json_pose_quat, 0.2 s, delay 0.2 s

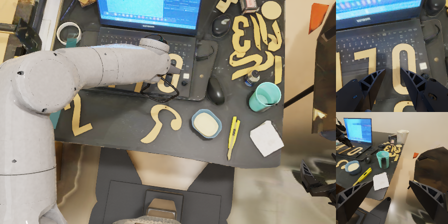R 256 -429 179, 76 27 -58, 34 -94 1, 89. L 519 69 74, 31 -3 -95, -13 -99 -1, 47. Camera 157 -7 998, 22 3 -97, 14 -99 0
{"right": {"position": [0.256, -0.429, 0.179], "rotation": [0.076, -0.876, -0.155, -0.450], "gripper": 0.089}, "left": {"position": [0.519, 0.069, 0.074], "rotation": [0.005, 0.985, -0.067, 0.157], "gripper": 0.047}}

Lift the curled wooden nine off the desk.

{"left": {"position": [0.518, 0.144, 0.066], "rotation": [-0.050, 0.963, -0.143, 0.221]}}
